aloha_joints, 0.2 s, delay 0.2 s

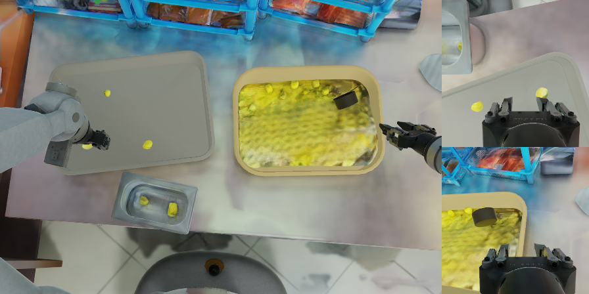R joints -100 -24 29 100 111 -19 -11, 492 -397 103, 50 31 -81, 23 -95 -22, 46. L joints 112 50 -39 -110 31 -35 17, 400 294 67, 1 -5 -100, 16 99 -5, 45. Camera 154 -21 1353, 20 1 -98, 7 -100 0
[1.954, 0.868, -0.678, -1.912, 0.542, -0.605, 0.298, 0.44, -1.748, -0.420, 0.505, 1.752, 1.929, -0.333, -0.194, 0.45]

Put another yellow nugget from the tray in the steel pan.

[1.969, 0.910, -0.615, -1.852, 0.607, -0.615, 0.227, 0.44, -1.748, -0.420, 0.505, 1.752, 1.929, -0.333, -0.194, 0.45]
